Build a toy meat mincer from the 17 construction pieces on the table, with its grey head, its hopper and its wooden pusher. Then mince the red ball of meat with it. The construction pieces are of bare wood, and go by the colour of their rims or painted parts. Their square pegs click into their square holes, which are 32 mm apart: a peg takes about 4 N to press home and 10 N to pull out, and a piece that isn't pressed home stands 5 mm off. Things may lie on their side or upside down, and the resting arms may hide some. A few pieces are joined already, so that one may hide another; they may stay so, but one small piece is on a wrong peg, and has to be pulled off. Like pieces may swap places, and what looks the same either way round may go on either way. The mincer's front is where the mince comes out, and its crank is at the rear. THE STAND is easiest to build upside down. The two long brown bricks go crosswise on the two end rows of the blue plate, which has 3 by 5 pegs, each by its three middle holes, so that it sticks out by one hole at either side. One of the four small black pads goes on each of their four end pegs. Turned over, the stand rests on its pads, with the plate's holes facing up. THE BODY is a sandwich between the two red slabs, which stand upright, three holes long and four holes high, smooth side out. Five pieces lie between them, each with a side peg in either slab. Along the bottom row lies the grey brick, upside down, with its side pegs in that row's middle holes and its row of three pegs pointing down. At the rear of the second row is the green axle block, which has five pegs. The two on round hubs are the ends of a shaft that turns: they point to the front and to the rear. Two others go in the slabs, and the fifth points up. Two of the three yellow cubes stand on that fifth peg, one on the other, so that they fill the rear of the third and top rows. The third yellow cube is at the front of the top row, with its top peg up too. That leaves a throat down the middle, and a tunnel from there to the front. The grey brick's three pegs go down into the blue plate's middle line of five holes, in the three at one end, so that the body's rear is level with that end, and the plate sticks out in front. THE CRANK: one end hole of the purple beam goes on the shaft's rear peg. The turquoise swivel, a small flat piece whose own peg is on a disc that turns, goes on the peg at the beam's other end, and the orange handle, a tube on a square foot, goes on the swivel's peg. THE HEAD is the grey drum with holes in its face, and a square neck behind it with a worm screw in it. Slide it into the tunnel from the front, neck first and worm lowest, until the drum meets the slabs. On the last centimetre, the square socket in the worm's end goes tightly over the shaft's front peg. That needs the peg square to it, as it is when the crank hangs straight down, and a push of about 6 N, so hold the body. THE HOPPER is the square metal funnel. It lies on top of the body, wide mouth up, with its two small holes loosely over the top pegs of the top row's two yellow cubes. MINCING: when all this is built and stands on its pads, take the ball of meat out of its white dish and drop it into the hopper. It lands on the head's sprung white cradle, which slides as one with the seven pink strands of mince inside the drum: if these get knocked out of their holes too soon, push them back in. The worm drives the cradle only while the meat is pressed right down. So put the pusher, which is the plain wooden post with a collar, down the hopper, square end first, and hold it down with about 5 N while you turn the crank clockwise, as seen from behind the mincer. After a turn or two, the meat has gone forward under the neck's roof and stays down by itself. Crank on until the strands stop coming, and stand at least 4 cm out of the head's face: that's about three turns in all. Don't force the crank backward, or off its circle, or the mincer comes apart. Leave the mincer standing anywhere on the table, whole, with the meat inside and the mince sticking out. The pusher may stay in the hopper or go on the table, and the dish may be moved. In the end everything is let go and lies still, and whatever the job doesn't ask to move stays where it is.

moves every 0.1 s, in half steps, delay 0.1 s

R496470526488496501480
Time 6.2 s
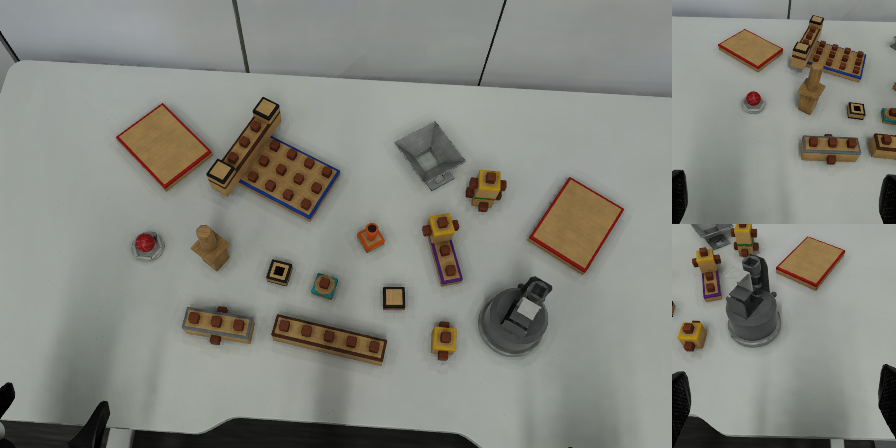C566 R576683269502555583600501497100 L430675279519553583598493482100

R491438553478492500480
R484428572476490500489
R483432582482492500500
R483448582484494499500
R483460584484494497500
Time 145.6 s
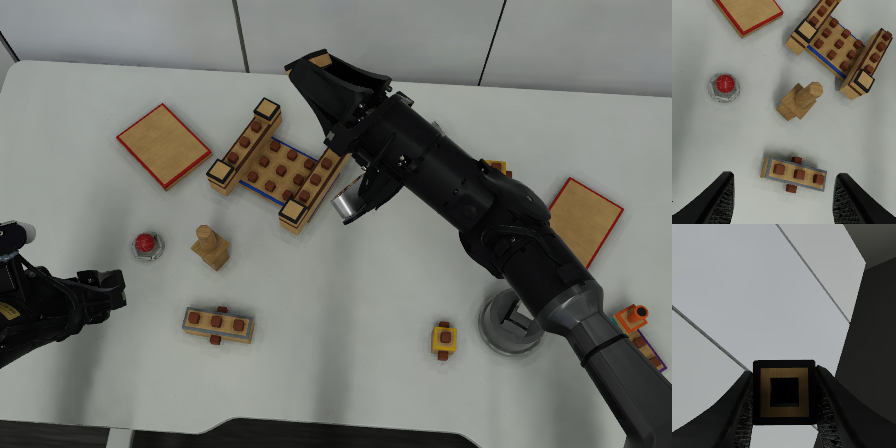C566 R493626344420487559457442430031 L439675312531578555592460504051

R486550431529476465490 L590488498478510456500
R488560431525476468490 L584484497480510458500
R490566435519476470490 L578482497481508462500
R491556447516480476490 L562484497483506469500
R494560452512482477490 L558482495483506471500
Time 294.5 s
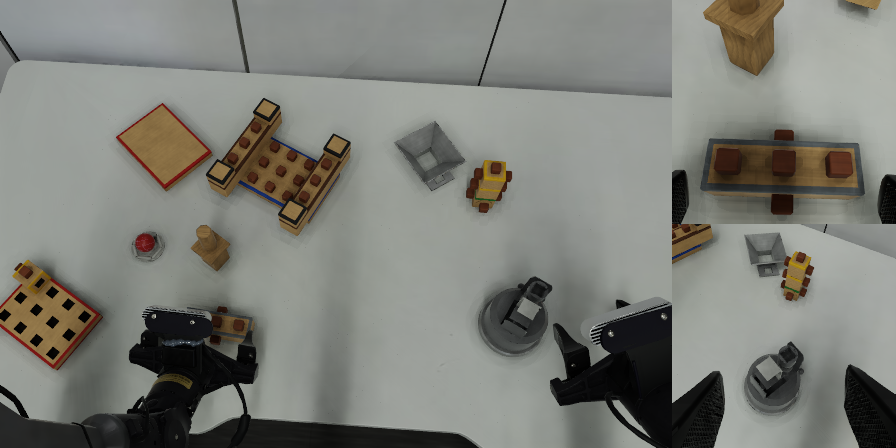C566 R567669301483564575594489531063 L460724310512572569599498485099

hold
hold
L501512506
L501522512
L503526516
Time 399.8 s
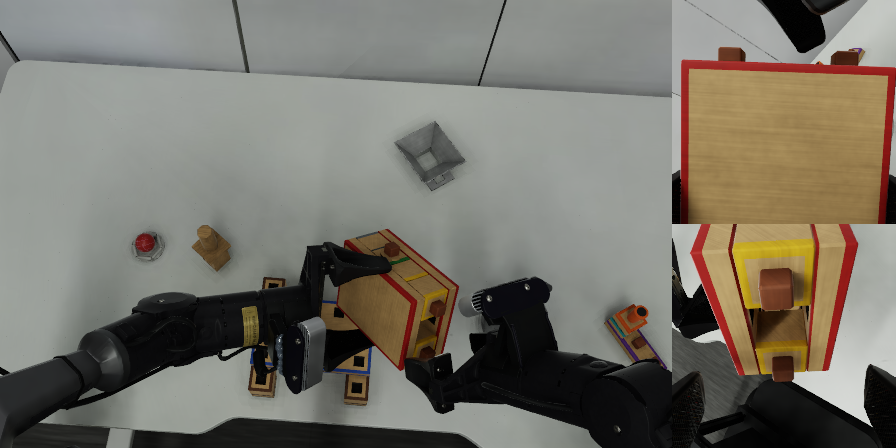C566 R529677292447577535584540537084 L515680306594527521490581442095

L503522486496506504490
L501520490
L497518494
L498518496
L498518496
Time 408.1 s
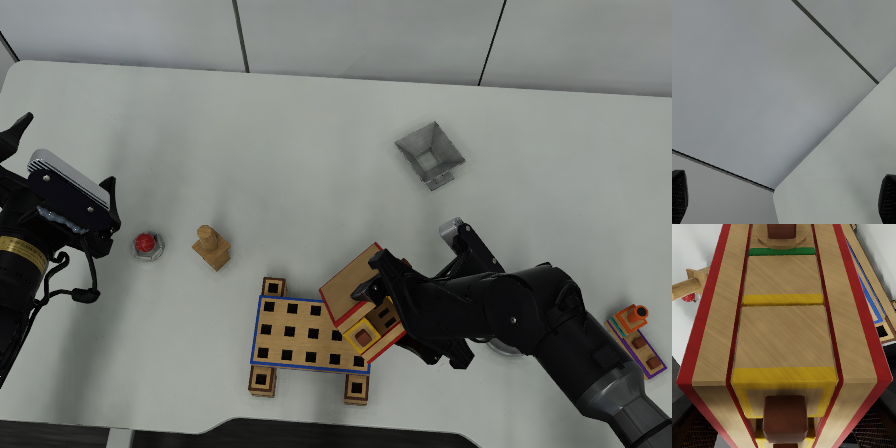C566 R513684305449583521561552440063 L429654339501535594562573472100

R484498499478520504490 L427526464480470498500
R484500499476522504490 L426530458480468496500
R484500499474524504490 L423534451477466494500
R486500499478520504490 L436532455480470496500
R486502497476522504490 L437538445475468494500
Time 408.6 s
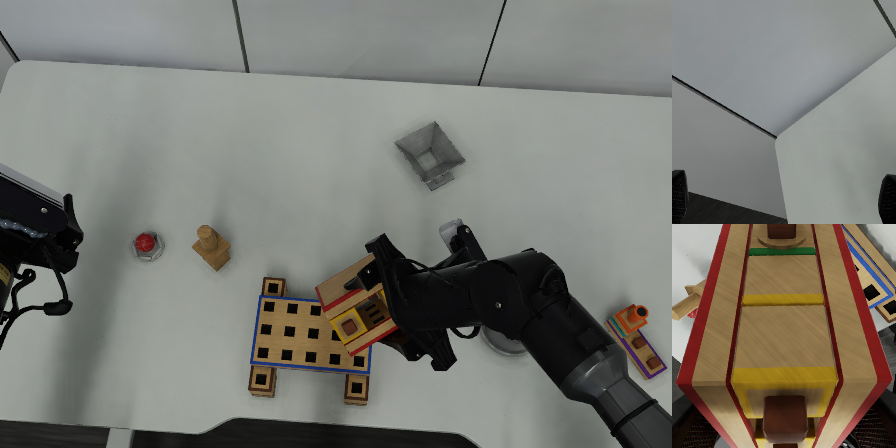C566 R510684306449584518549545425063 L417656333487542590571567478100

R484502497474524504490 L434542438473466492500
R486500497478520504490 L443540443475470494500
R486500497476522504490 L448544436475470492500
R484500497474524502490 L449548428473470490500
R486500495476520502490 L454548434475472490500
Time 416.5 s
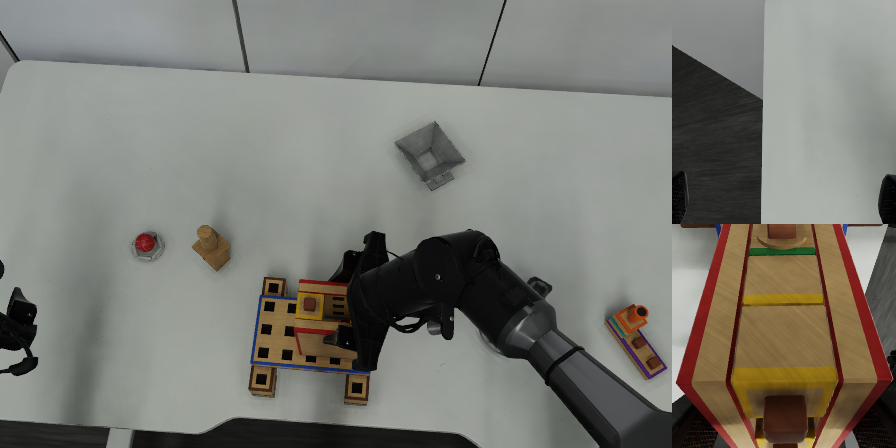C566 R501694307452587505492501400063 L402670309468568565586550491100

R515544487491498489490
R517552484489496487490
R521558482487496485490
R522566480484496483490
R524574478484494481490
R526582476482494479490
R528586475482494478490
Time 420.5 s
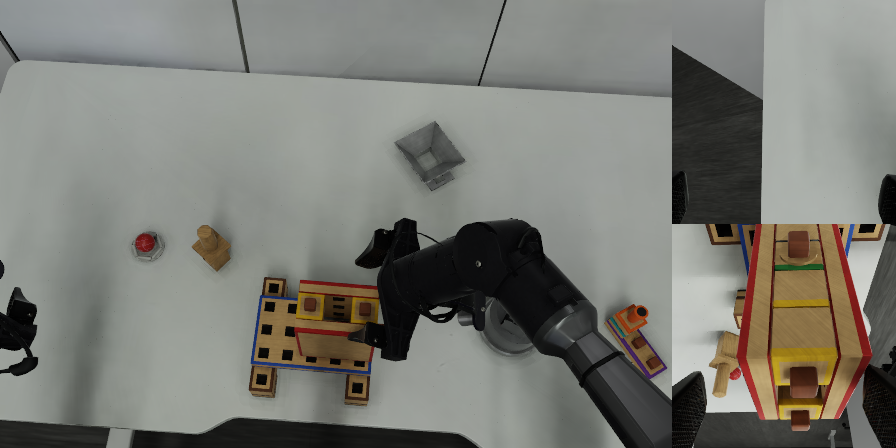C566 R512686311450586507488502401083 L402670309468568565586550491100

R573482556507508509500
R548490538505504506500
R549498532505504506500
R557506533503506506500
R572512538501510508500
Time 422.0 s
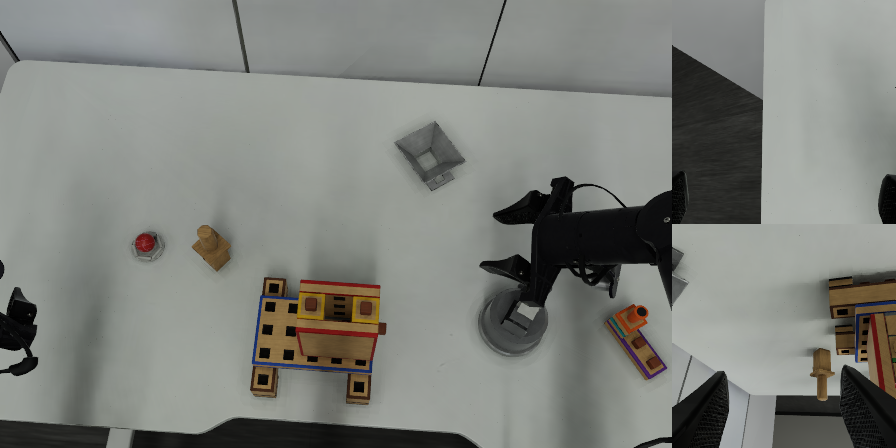C566 R551690329443578527467508406059 L402670309468568565586550491100

R562526497499512510500
R576532493499514512500
R556524495499508508500
R555524491501510508500
R561526487501512510500
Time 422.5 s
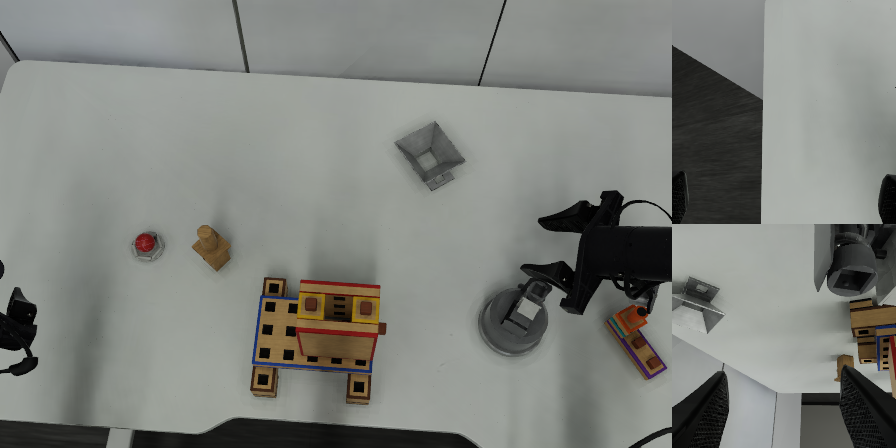C566 R564694329442575534458508410059 L402670309468568565586550491100

R575532481501516514500
R553524485501512510500
R551526481503512510500
R556526479503514512500
R572532476505520514500
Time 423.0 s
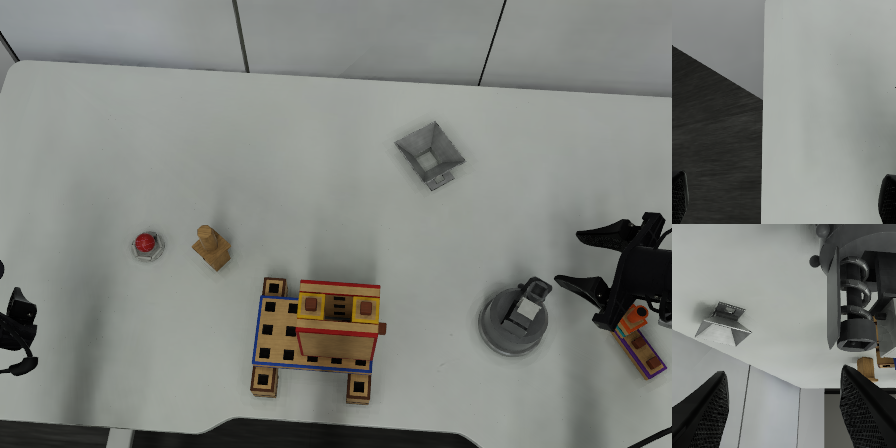C566 R576699326443570542448509415059 L402670309468568565586550491100

R550524479503514510500
R546524476503514512500
R552528471505518512500
R565534464507524513500
R546524474505516512500
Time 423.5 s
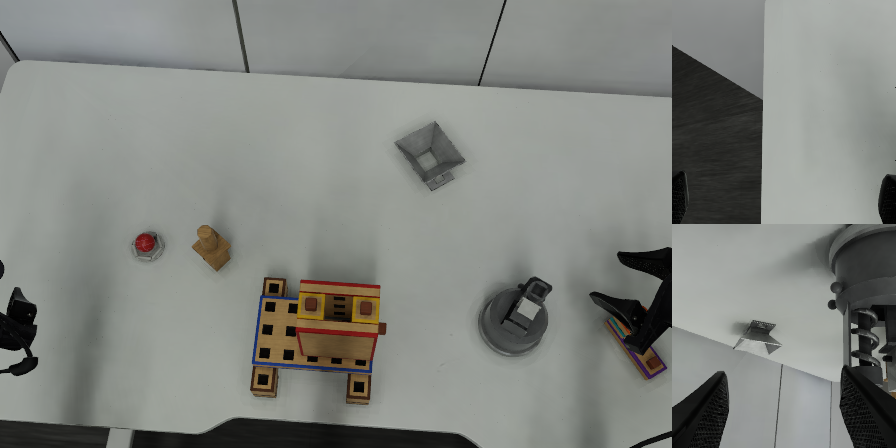C566 R591704321447565554434509425059 L402670309468568565586550491100

R544526472505518512500
R547530466507520513500
R553534459507524513500
R550538455507526515500
R544536458507526515500
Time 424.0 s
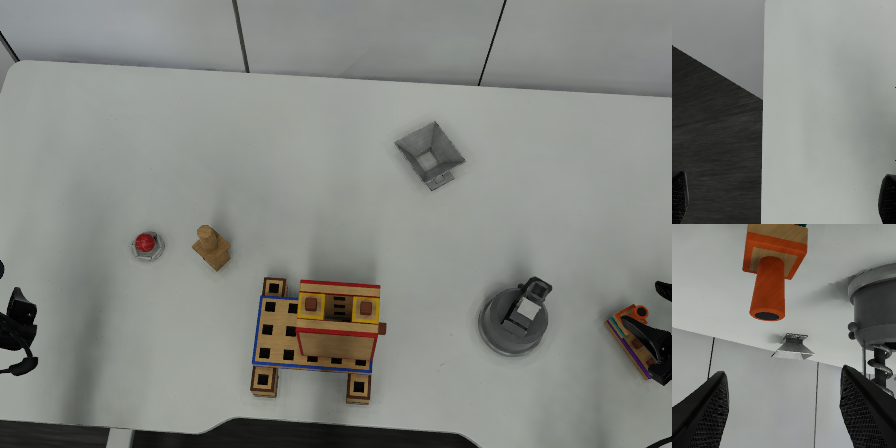C566 R601710315453560564423508436059 L402670309468568565586550491100

R535534461507522515500
R524524472507516511500
R509524485505512512500
R498526496503508512500
R492528503501506512500
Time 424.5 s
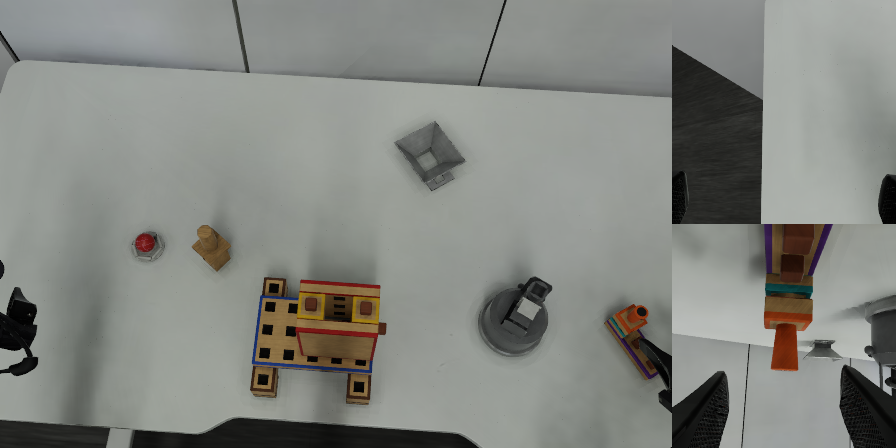C566 R608717309459555573414505448059 L402670309468568565586550491100

R492526503501506510500
R494524503501504508500
R494522501501504506500
R494522501501504506500
R494522501501504508500
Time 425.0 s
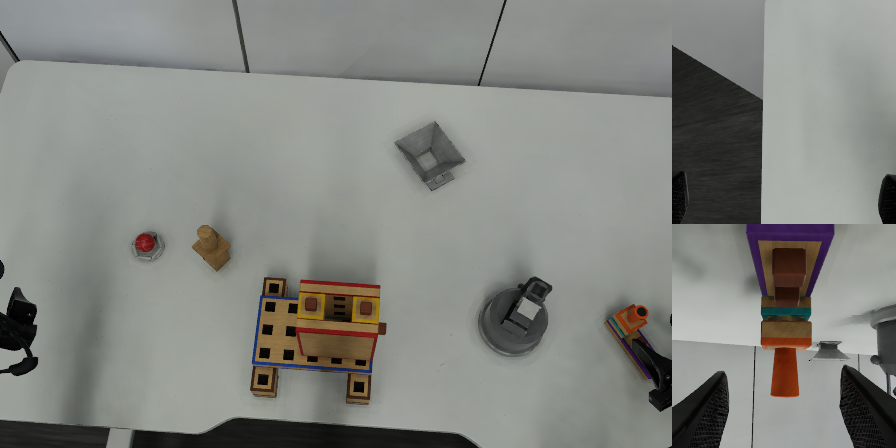C566 R608720309460553575413503451059 L402670309468568565586550491099

R494520501501504506500
R494512501
R494508499
R494506499
R494504499
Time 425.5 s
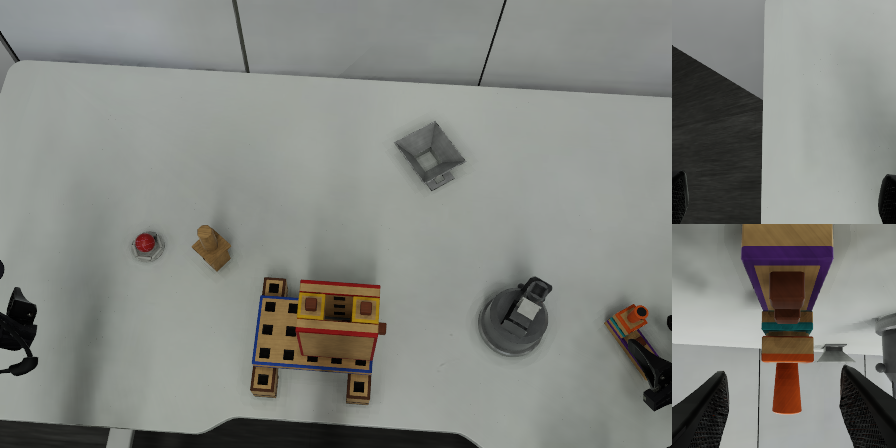C566 R608722310461552576412502453059 L402670309468568565586550491099

R494504499
R494504499
R494504499
R496502500
hold
hold
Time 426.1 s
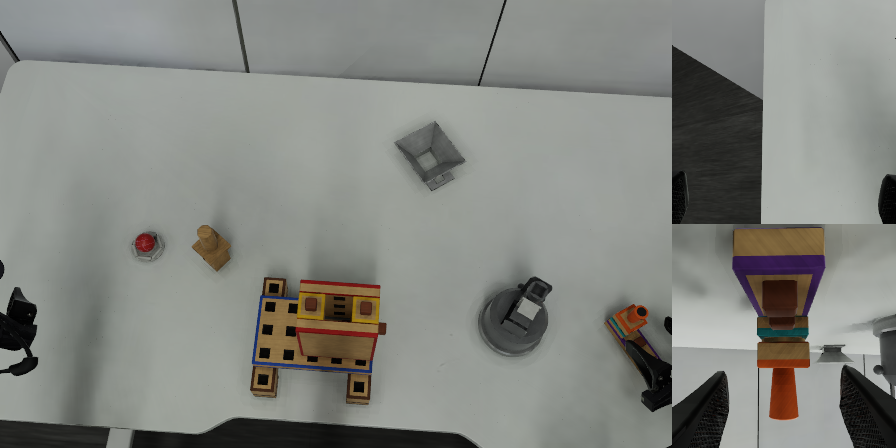C566 R607723309460552575412501453059 L402670309468568565586550491099

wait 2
R493502509
R490508519
R491508517
R491510517
R493512515
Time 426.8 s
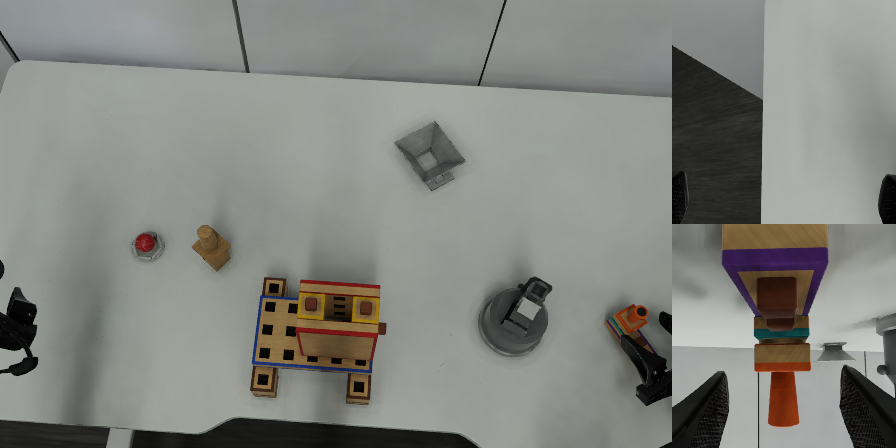C566 R606724312460551576411500453059 L402670309468568565586550491099

R493514517
R497512510
R497510510
R497510510
R495512512
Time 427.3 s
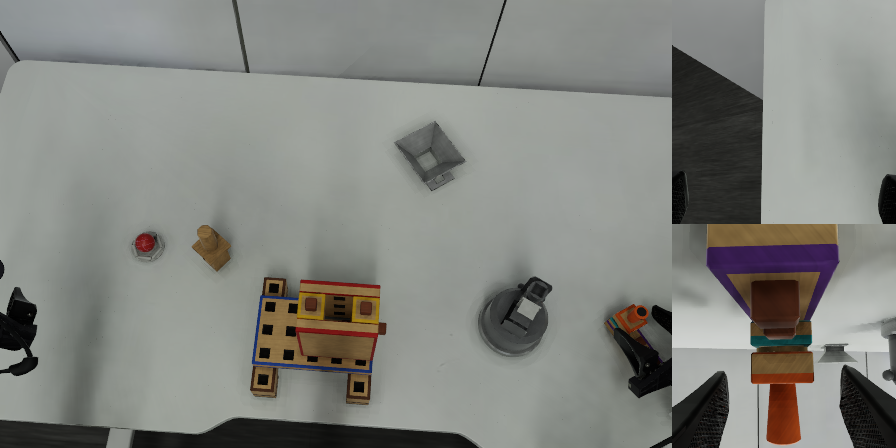C566 R604725315460551576412499453059 L402670309468568565586550491099

R495514512
R499510508
R500508504
R502504502
R502504502
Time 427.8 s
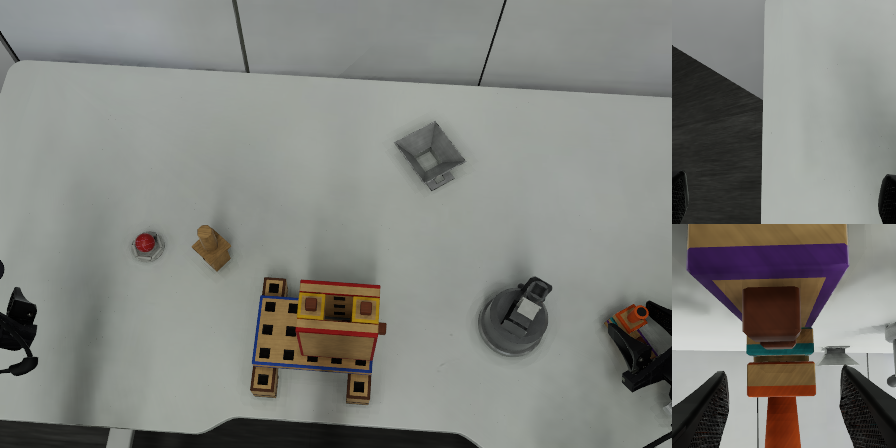C566 R603726316460551576411499454059 L402670309468568565586550491099

R502504500498500498460
R502504500498500498460
R502504500498500498460
R502502502498500498471
R502502500498500500471
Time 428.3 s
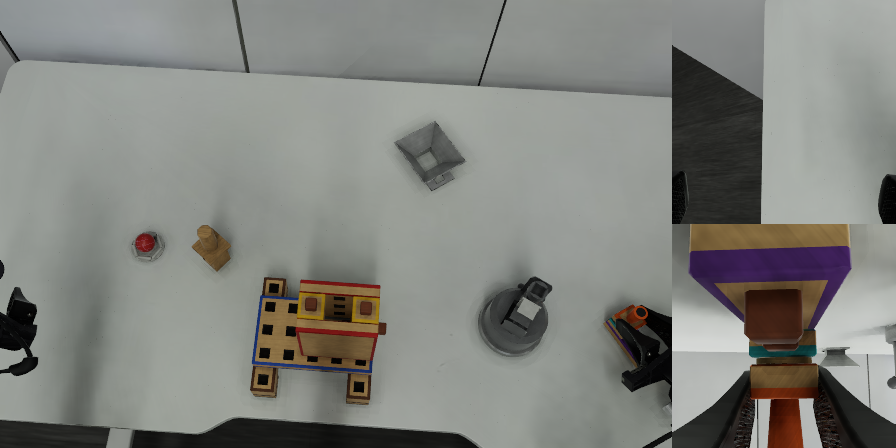C566 R603727316460551576411499454031 L402670309468568565586550491099

R502502500500500500471
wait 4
R502478502 L525502516494512499490
R502454502500500498490 L551504534488526495490
R502454502 L549504530490524495494
R503434508509494487490 L559512529483528493500
R505422516514488477490 L569516530481530490500
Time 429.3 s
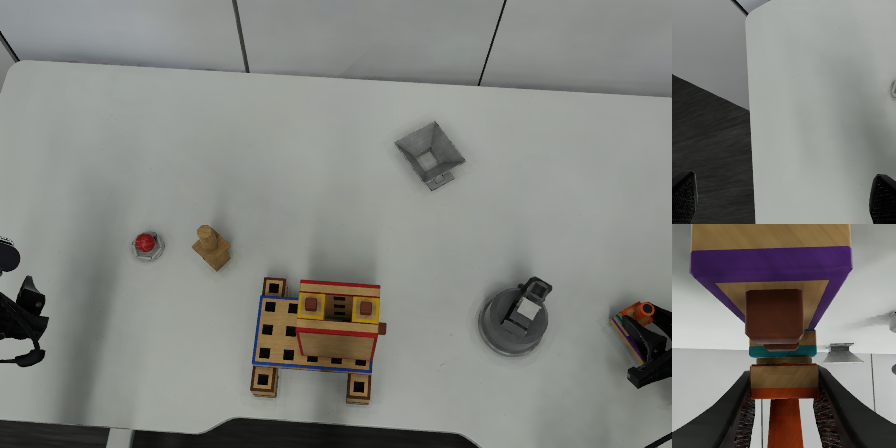C566 R604722316462553576411500455031 L408669313477571567585548479090

R505430514514488479490 L558514525483526491500
R505432516516488475490 L564514522483528491500
R503434516520488472490 L574516524481532494500
R501442514518488474490 L564514518483528493500
R499442514518486472490 L570516516483528493500
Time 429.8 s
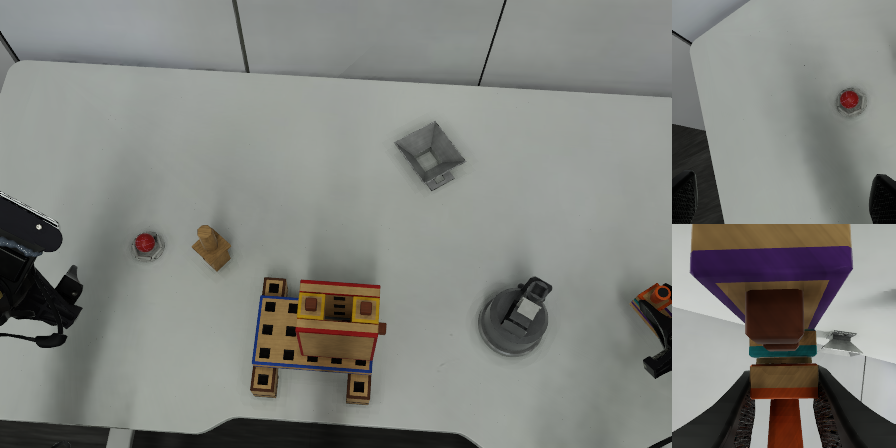C566 R606711320465553578415518450031 L420670318492577563581542459090

R497438516519484468490 L578516515481532494500
R497446514516486473490 L567514512484528495500
R495446514517484470490 L573514508483530493500
R493446515517482468490 L579516505481532494500
R493452511515484471490 L571514504484528495500
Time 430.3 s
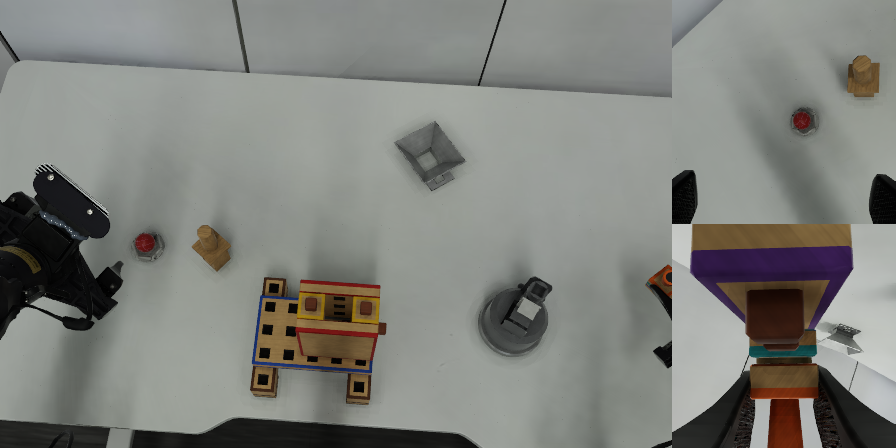C566 R607702323468551580424537446031 L434672322507583556572535440090

R491452513515484469490 L574514501484530495500
R489452513517482466490 L582514499483532493500
R491458511515482471490 L572514496486528495500
R489458511515480471490 L578514491484530495500
R487456513515480469490 L581516489483534493500
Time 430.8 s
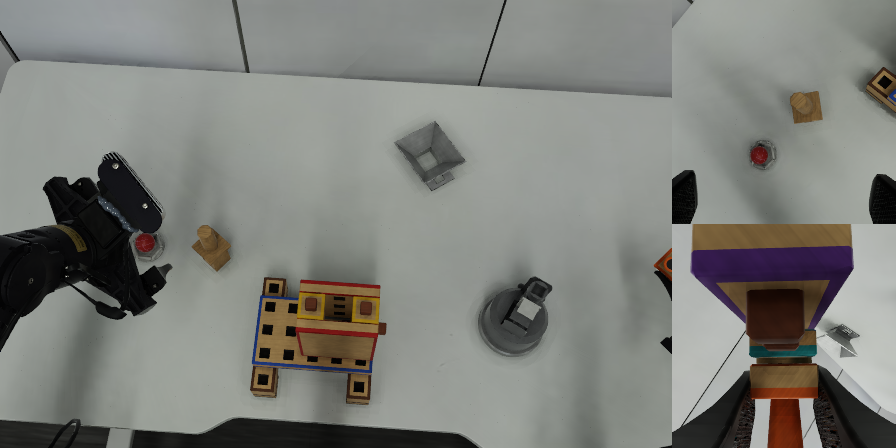C566 R606696326469550581439554443031 L448673323520586547560527424090

R485460511513482471490 L573514489486530495500
R485460511515480469490 L577514485486532495500
R485460513515480467490 L583514481484532495500
R485462511513480471490 L573514482486530495500
R483462512515480469490 L576514475484532495500
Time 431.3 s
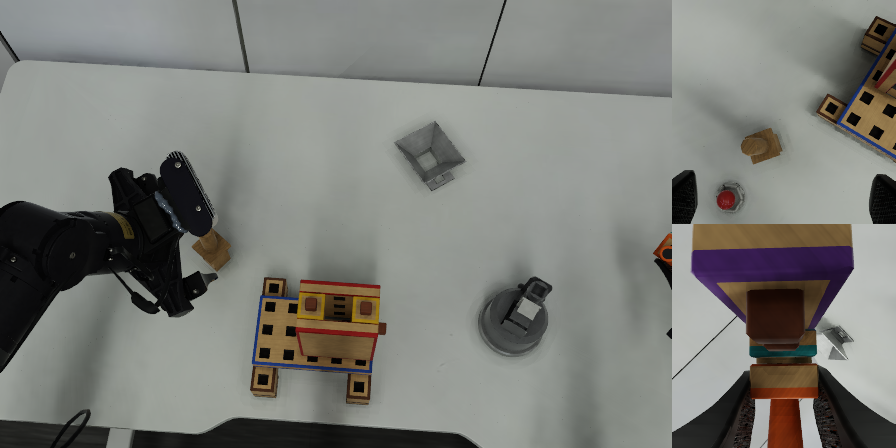C566 R604690329469550581457568441031 L463674322532588535544519412090

R483460512515480469490 L582514471484534495500
R483464510515480471490 L574512471486530495500
R483464510515480469490 L575514467486532495500
R481464512515478467490 L579514465485534493500
R483464510513480471490 L571512466486532495500
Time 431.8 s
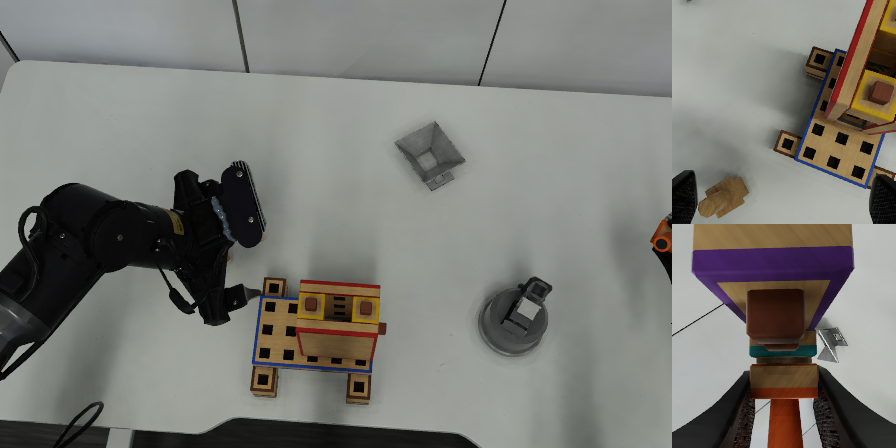C566 R601685331468550581476578442031 L478675318541589521525511404090

R481464510515480469490 L573512459486532495500
R481464510515480469490 L576512455486534495500
R481468510515480471490 L568512456486530495500
R481466510515480469490 L565530458488528495500
R479466510517478468490 L563548460488524495500
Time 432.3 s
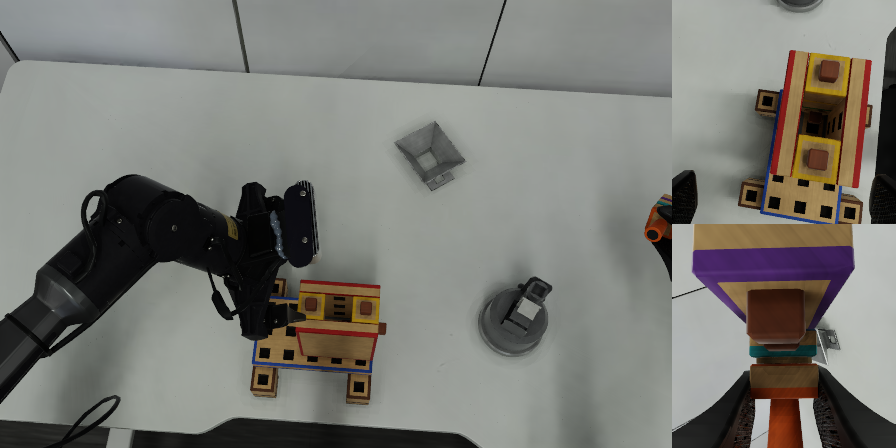C566 R598681334466550580500585447030 L493677311548588505503503400090

R479468508515480471490 L555552467490520497500
R477468508517476466490 L534540477492512499500
R473466510519474462490 L515524485494506501500
R469464511520470458490 L505514490
R467464511520470458490 L503512490
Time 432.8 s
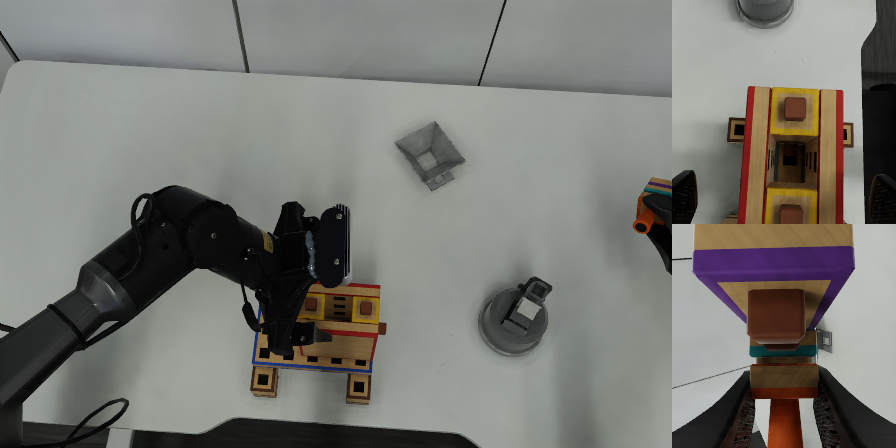C566 R593678337464550579522587455030 L500682308549587499495501400090

R476472506515480469490 L503512490
R478474506516480473490 L503512490
R480476504514482473490 L503510492
R478474504516480473490 L501508494
R484478501512486479490 L500504496
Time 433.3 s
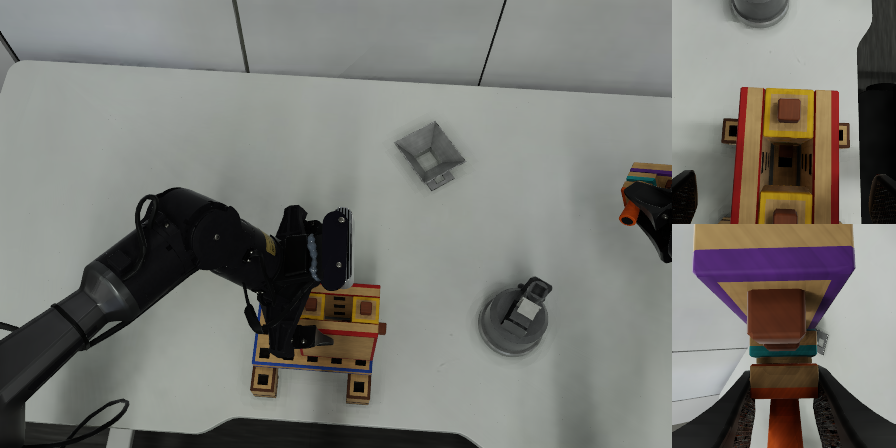C566 R588675339462551577545583468030 L500683307549587497495499400090

R486478501512486481490
R486478501512486481490
R482478504512484479490
R482478504512484479490
R486480501510488481490
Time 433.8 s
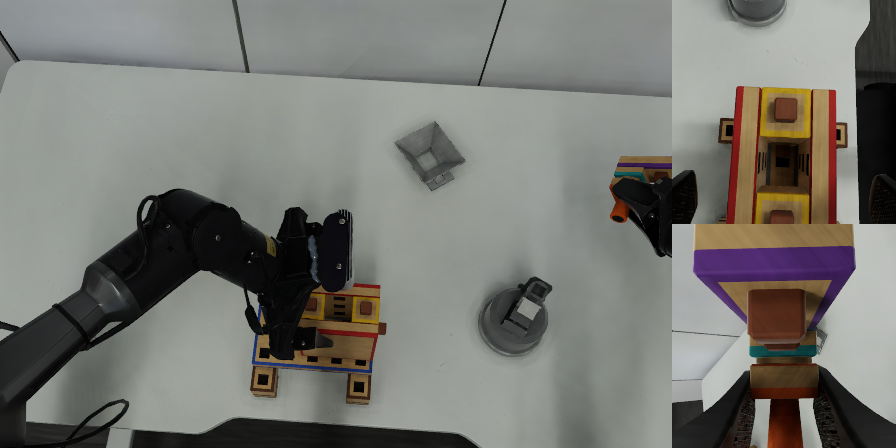C566 R585674340460551576554580475030 L500683307549587496495499400090

R492482499509492487490
R496484498507496491490
R498482498507496493490
R498482498505496493490
R498482496506496495490
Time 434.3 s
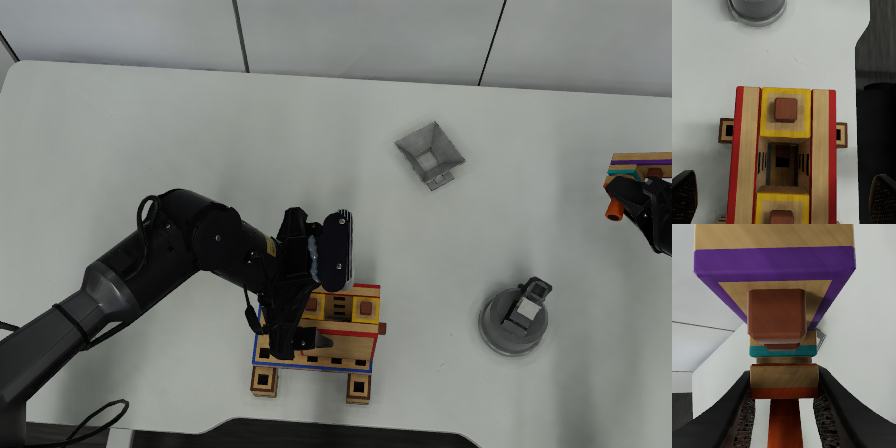C566 R584673340460551576559578479030 L500683307549587496495499400090

R498486498506498495490
R500492498
R500496498
hold
hold
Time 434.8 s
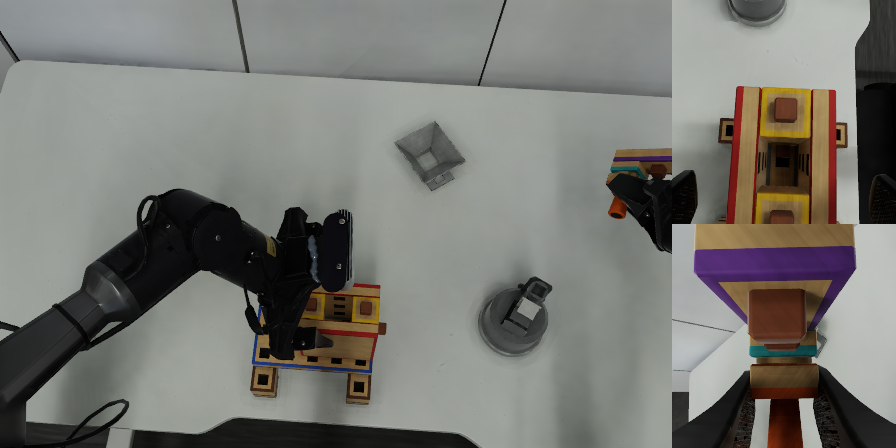C566 R584671340460550577561577482030 L500683307549587496495499400090

hold
R488500503503492490490
R474498506510482479490
R463496507513474469490
R461496508515470465490
R461496508517468462490
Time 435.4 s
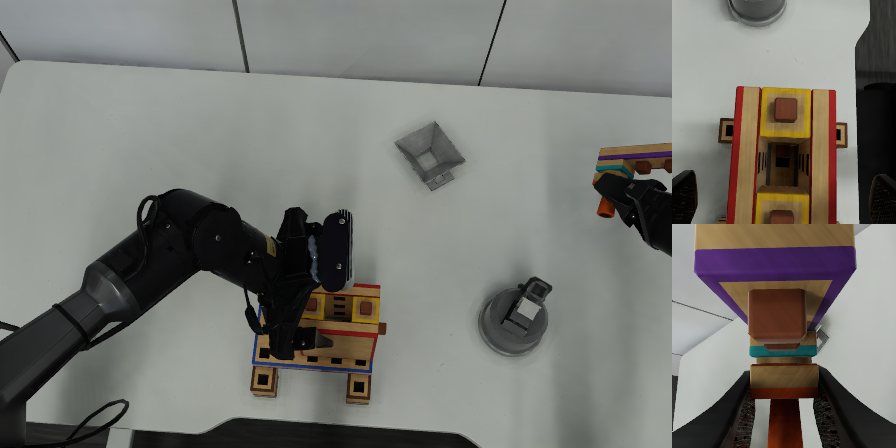C566 R578671341457551574572569494030 L500683307549587496495499400090

R462500505517468464490
R460502504517468464490
R460506504515468465490
R460508502515468465490
R460512502515468465490
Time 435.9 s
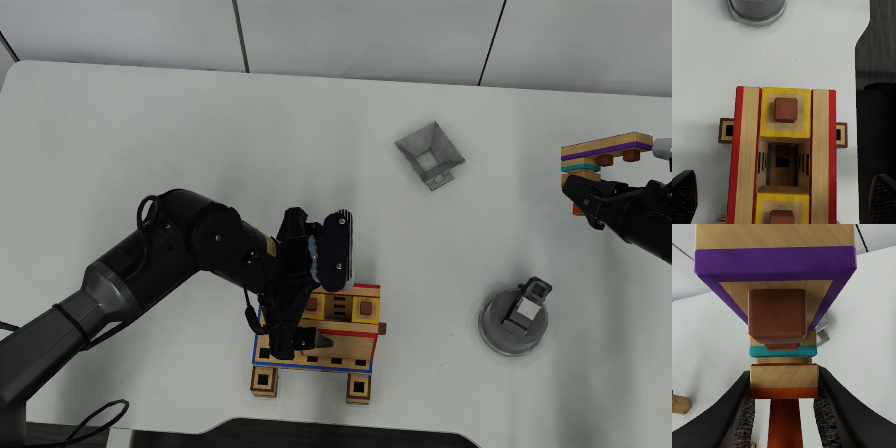C566 R570671341453553570584552517031 L500683307549587496495499400090

R458516500515468465490
R458518498515466467490
R457524496515466467490
R457528492513464469490
R457536490511464469490
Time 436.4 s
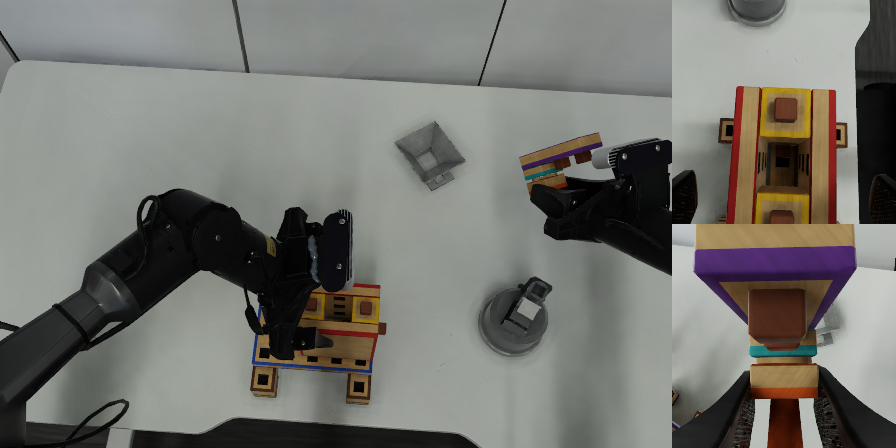C566 R560673340449556565586529543031 L500683307549587496495499400090

R455542486509464469490
R456550482507464469490
R456556480505464469490
R458560478505462471490
R458562476505462471490
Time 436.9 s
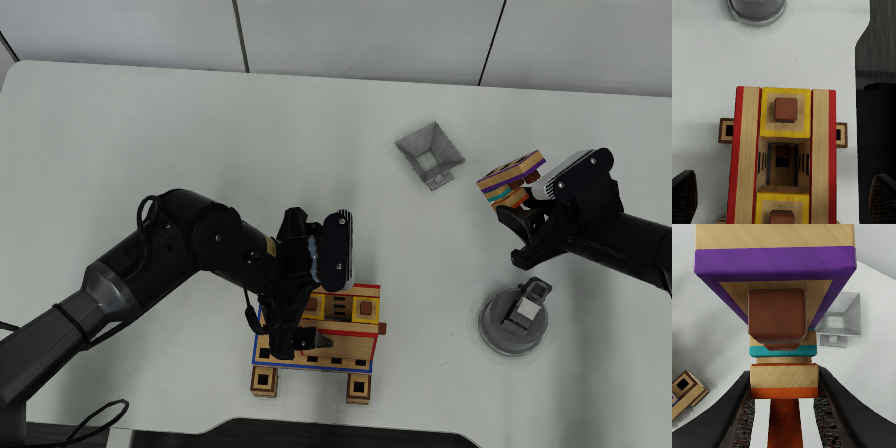C566 R550679336445562555573505568031 L500683307549587496495499400090

R457566472504462472490
R459568467504460472490
R461574463502460474490
R462580459500460474490
R464584455496460476490
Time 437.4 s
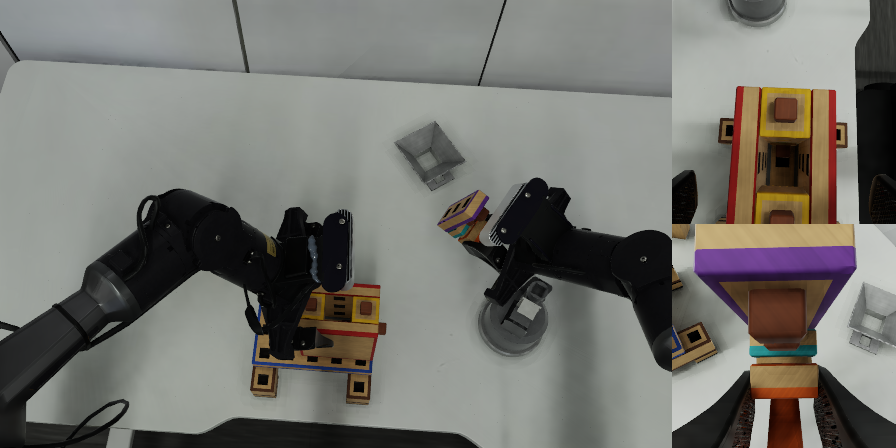C566 R542689330443569544554491584031 L500683307549587496495499400090

R468586453494460476490
R479570462494470482490
R484572459491474485490
R486576455487476487490
R486582451485474485490
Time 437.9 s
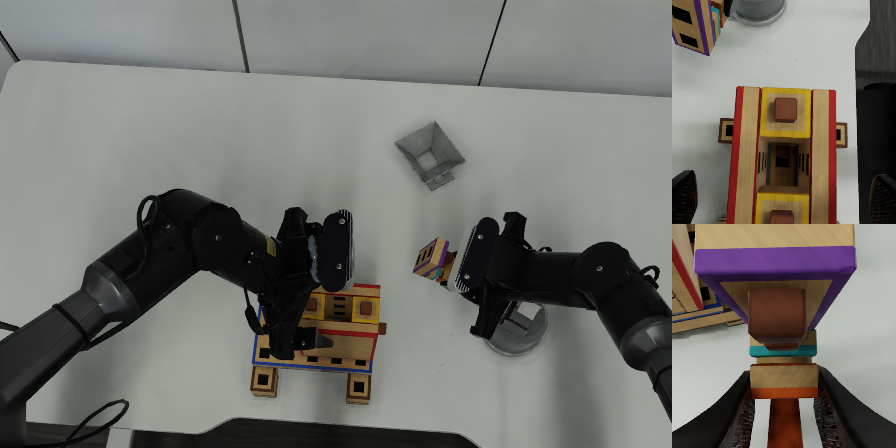C566 R536703321443577528529487595031 L500683307549587496495499400090

R489586445481476488490
R491584443481478488490
R495578444481482490490
R496566452483484491490
R490554461485488493490
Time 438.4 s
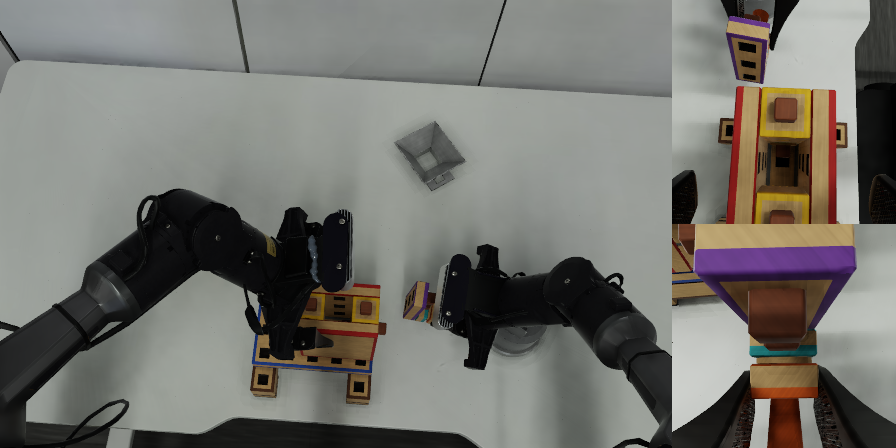C566 R534717312446583513515494599031 L500683307549587496495499400090

R485544467486492495490
R483538471488494495490
R486532473488494495490
R488528475490496497490
R490526477490498497490
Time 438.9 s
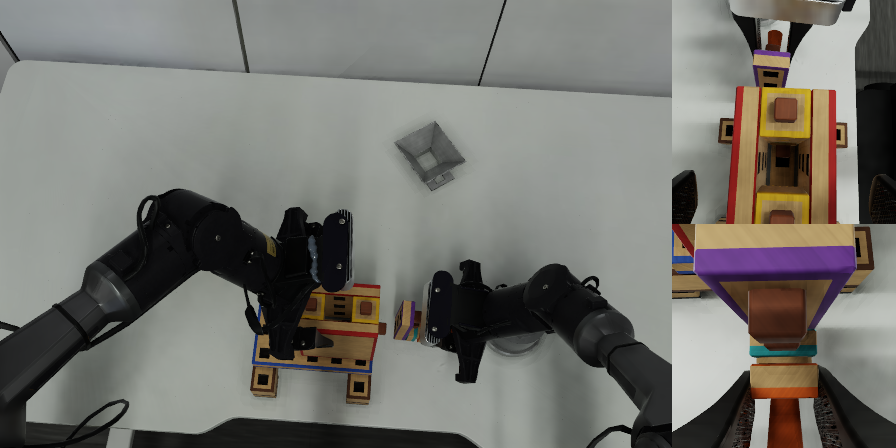C566 R531721309447585507510498600031 L500683307549587496495499400090

R492526479490498497490
R492526479490498497490
R492526479490498497490
R494522482490500497490
R499518484490502499490
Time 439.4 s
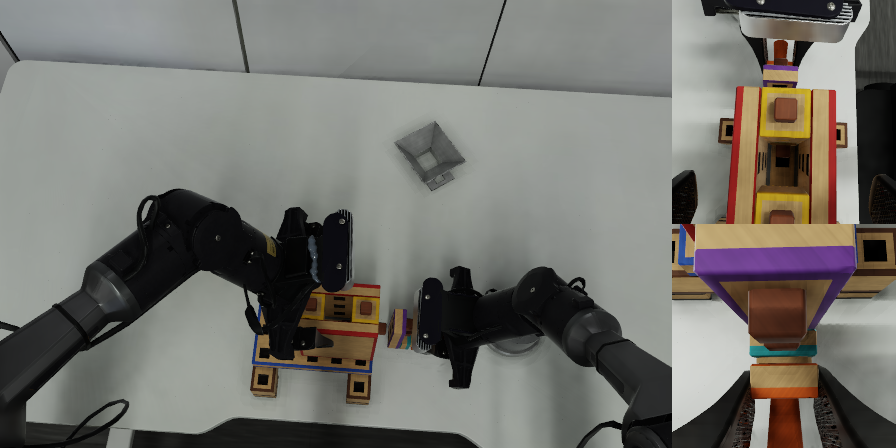C566 R529724307448585504507499600031 L500683307549587496495499400090

R501514486492502499490
R501514488494502499490
R501514488492502499490
R501514488492502499490
R501510490494502499490
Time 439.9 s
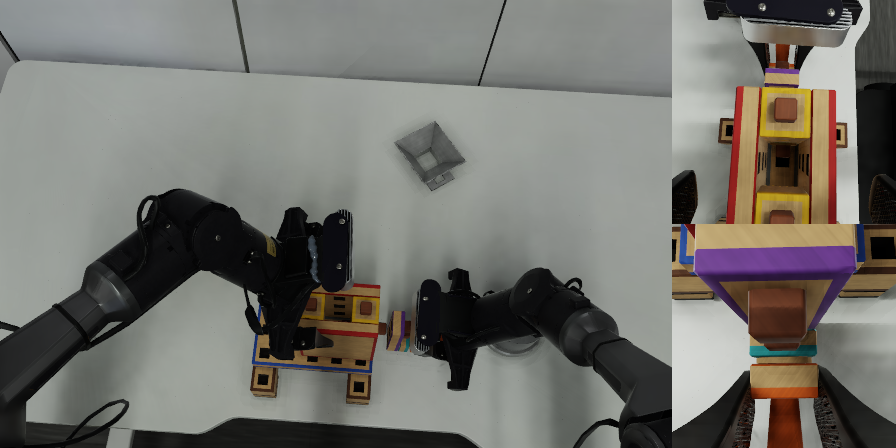C566 R529725306449586503508501600031 L500683307549587496495499400090

R499506492
R499504494
hold
hold
hold
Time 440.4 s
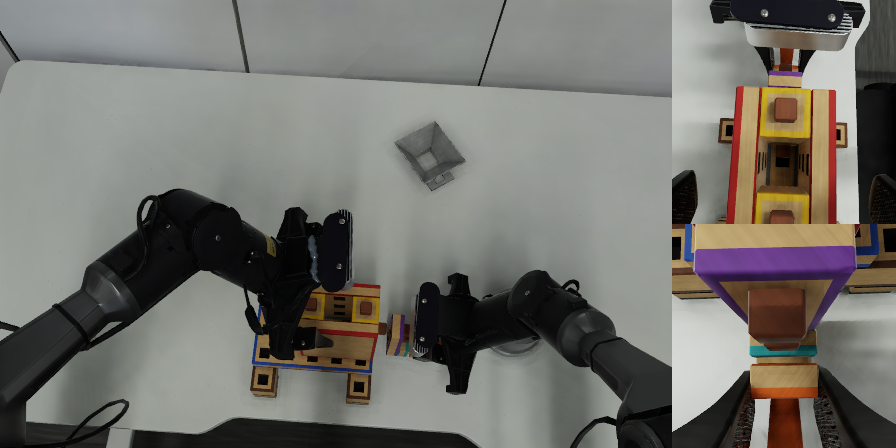C566 R529726305449586501508503600031 L500683307549587496495499400090

hold
L506514499
L512528499
L516536501
L518538502
L516532503
L512520501
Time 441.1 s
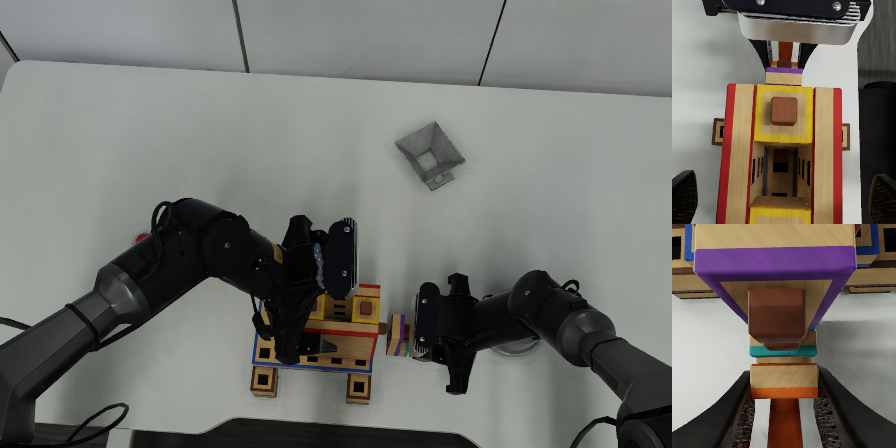C566 R529726305449586501508503600031 L501689306548587496495498400090

L512516501
L512516501
L512520501
L512520501
L512520501
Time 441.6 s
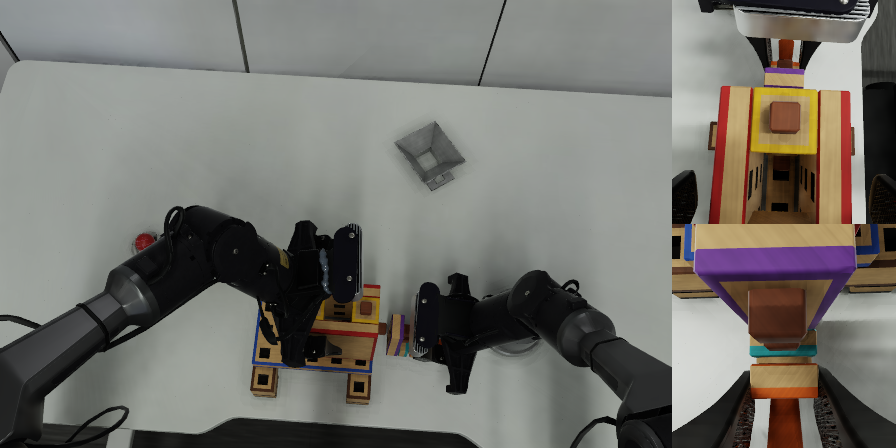C566 R529726305449586501508503600031 L503692306548587496495498400090

L510514501
L508510501
L506506501
L506504499
L506504499
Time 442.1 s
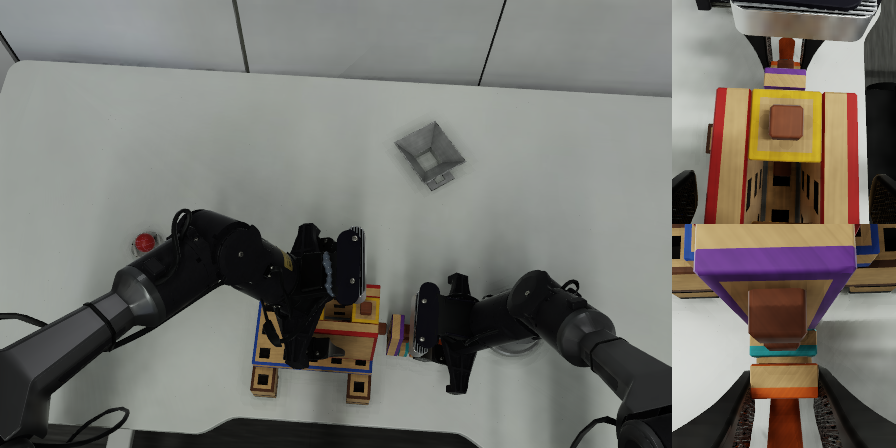C566 R529726305449586501508503600031 L503694306549587496495499400090

L504504500502500498460
L504504502502500498460
L502502502500500500460
L502500500500502500460
L502500500500500500460
